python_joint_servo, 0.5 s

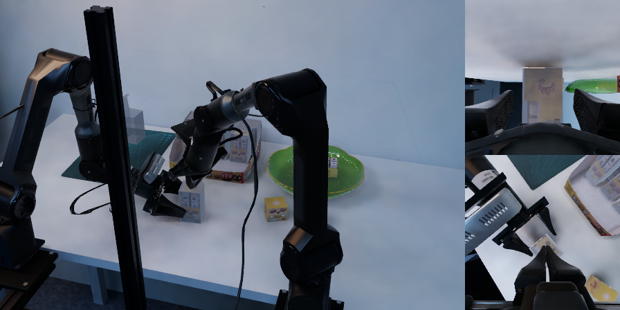R joints 49 98 -58 -2 28 -4, 250 8 99, 24 33 -91, 82 -57 1, 0. L joints -15 124 -35 70 -67 -4, 248 28 40, 9 -92 -39, 100 10 0, 71. Camera -732 -358 803, 82 23 -52, 26 -96 0
right.servo_j([0.862, 1.716, -1.019, -0.027, 0.482, -0.066])
right.gripper.move(0.000)
left.servo_j([-0.256, 2.172, -0.613, 1.214, -1.175, -0.068])
left.gripper.move(0.071)

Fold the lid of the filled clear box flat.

right.servo_j([0.857, 1.695, -1.058, -0.018, 0.569, -0.069])
right.gripper.move(0.040)
left.servo_j([-0.066, 1.990, -0.511, 1.399, -1.093, -0.160])
left.gripper.move(0.072)
